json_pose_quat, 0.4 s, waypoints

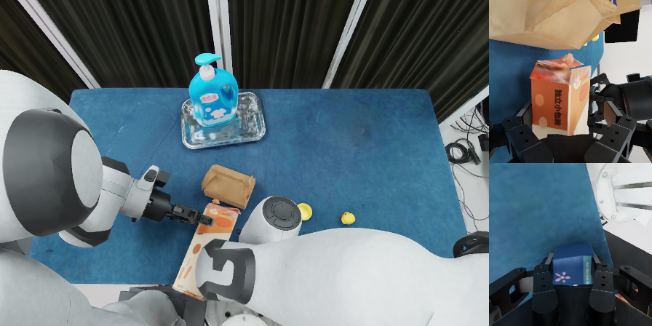R 170 30 27, -20 18 -96, -95 22 24, 40. L 248 138 72, -14 -91 -40, -10 -39 91, 82. Camera 117 19 863, 36 5 -93, 11 -99 -1
{"right": {"position": [0.170, 0.030, 0.027], "rotation": [0.022, 0.609, -0.782, -0.133], "gripper": 0.040}, "left": {"position": [0.248, 0.138, 0.072], "rotation": [0.546, 0.833, -0.080, -0.030], "gripper": 0.082}}

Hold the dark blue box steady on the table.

{"right": {"rotation": [0.022, 0.609, -0.781, -0.133], "gripper": 0.000}, "left": {"position": [0.259, 0.199, 0.092], "rotation": [0.534, 0.840, -0.085, -0.031], "gripper": 0.083}}
